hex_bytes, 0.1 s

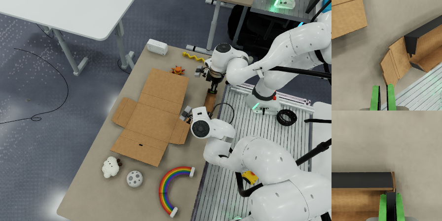R 283 1138 815, 0 100 1, 29 0 96, 9. L 209 1104 576, 19 84 51, 49 -53 70, 10. Camera 1169, 0 86 51, 100 0 0

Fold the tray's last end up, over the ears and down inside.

800800800800800800FFF8037D87EF7E882573EE3C
